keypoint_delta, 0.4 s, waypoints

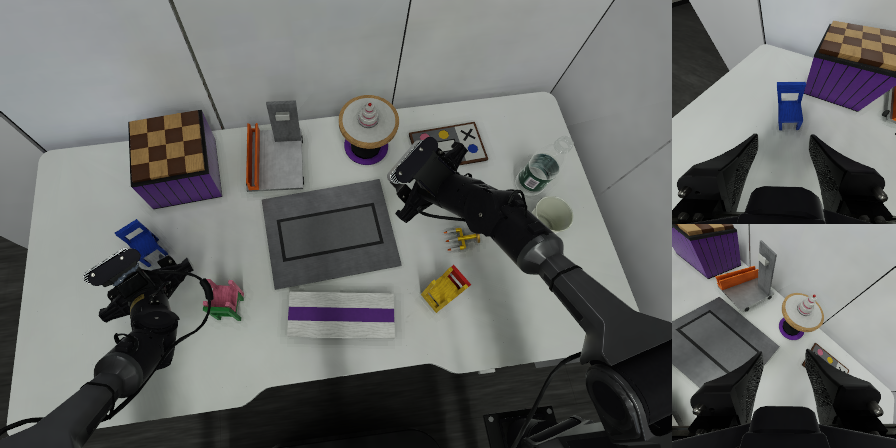R 125 683 366, -39 68 62, 64 -29 71, 53. L -344 768 209, -42 67 61, 83 1 56, 66. Camera 860, 0 93 37, 100 0 0

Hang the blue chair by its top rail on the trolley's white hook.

R500500500503498503497501497 L503511520486494500497496500
